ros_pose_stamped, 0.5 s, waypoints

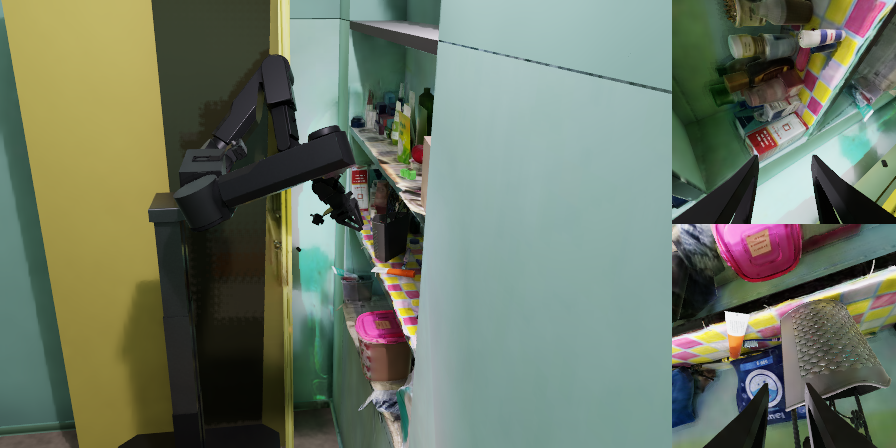R 439 -51 121, 63 -6 -77, 27 95 15, 28. L 407 203 196, 69 44 -57, -56 -17 -81, 41. Camera 128 -1757 758, 13 93 -34, 99 -14 0
right_pose: {position: {x: 0.4394, y: -0.0510, z: 0.1206}, orientation: {x: 0.154, y: 0.929, z: 0.024, w: 0.335}}
right_gripper: {position: 0.0276}
left_pose: {position: {x: 0.4067, y: 0.2030, z: 0.1959}, orientation: {x: -0.740, y: 0.488, z: -0.192, w: 0.421}}
left_gripper: {position: 0.0405}

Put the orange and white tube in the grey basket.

right_pose: {position: {x: 0.4465, y: -0.0920, z: 0.0634}, orientation: {x: 0.290, y: 0.906, z: -0.086, w: 0.294}}
right_gripper: {position: 0.0287}
left_pose: {position: {x: 0.4066, y: 0.2027, z: 0.1958}, orientation: {x: -0.740, y: 0.488, z: -0.192, w: 0.421}}
left_gripper: {position: 0.0408}
